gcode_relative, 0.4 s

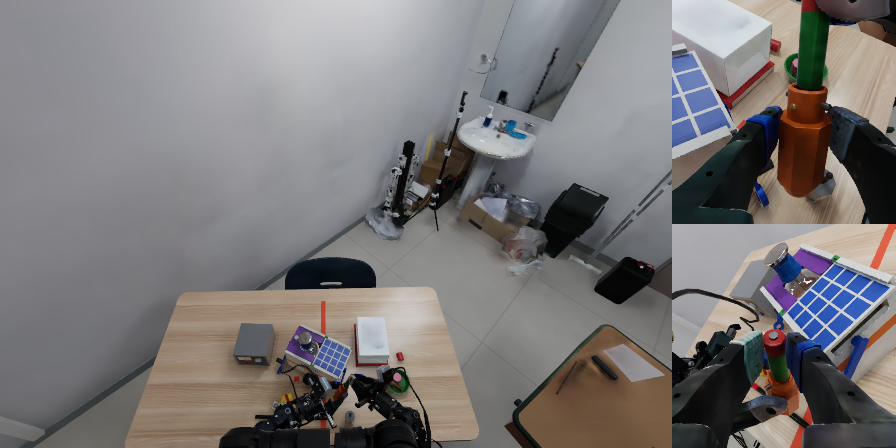R 220 -100 223, 68 69 -25, 46 -67 -59, 13. L 202 -64 169, 42 -86 -29, -87 -48 15, 30. Camera -86 -20 1222, 70 -3 -71, -3 -100 2

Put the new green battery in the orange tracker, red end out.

T1 G91 G1 X-3.2 Y3.4 Z-6.4 A0.0 B-0.1 C0.1 S0.0
T2 G91 G1 X0.1 Y0.4 Z0.3 A0.0 B0.0 C0.0 S0.0
